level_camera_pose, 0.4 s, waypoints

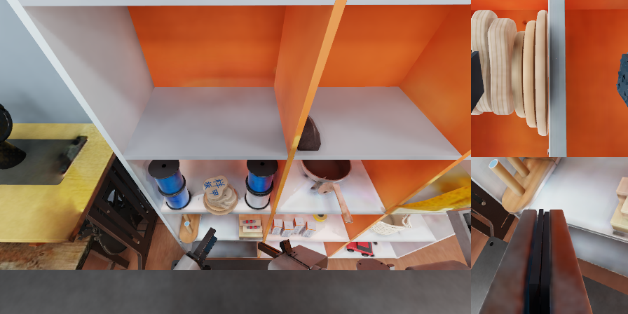R 85 704 199, -64 55 54, 77 46 45, 0. L -77 661 217, 50 0 87, -1 100 0, 62. Base. Camera 660, 0 77 64, 100 0 0
R521676300436555554577546545000 L481665304550500587499600500062 B500500500

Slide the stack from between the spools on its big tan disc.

L477669310550502587499600498064
